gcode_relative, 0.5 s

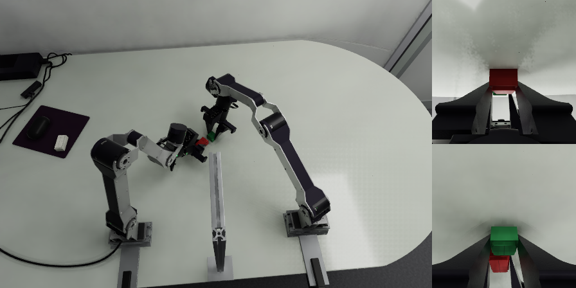R 369 0 17, -31 30 -90, -72 -70 1, 31. L 332 48 16, 52 -53 -67, 71 70 0, 31. Camera -199 5 913, 51 -2 -86, -6 -100 -2

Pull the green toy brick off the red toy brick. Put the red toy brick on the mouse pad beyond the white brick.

T1 G91 G1 X-1.0 Y-0.2 Z0.1 A0.0 B0.5 C-0.1 S48.3
T2 G91 G1 X0.7 Y-0.2 Z0.2 A0.0 B0.1 C0.1 S0.0
